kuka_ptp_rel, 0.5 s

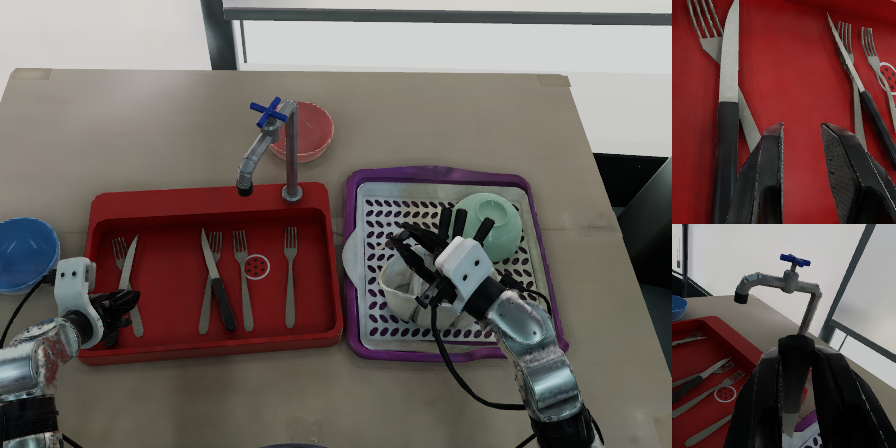R joints -39 -61 -4 -16 55 33 29, 356 -119 299, 70 71 -2, 69 -67 28, 17. L joints -41 56 1 28 -53 61 -22, 384 260 76, 71 -35 -61, -9 -91 41, 21. Camera 12 2 885, 52 -6 -85, -3 -100 6

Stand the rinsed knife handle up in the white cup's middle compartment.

R: PTP_REL {A1 -11.05, A2 -9.13, A3 1.23, A4 12.65, A5 6.25, A6 16.31, A7 2.05}
R: GRIP(0.0)
L: PTP_REL {A1 -0.29, A2 0.65, A3 -4.44, A4 -2.67, A5 4.92, A6 -0.85, A7 4.42}
L: GRIP(20.7)
